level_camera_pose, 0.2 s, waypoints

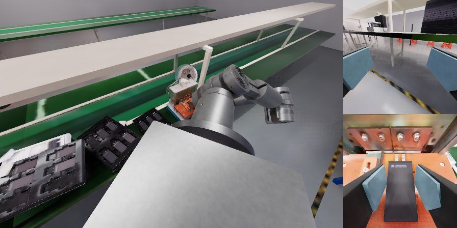R 171 644 671, -39 71 58, 84 0 55, 41. L -447 808 -306, -92 2 39, 39 -1 92, 82. Base. Head -67 50. Camera 784, 1 76 65, 100 -1 0
R543661418461571558584500555041 L388702173408502539539499592082 B500500500 E500500

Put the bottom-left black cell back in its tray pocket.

R543659417461571559583500555035 E501500
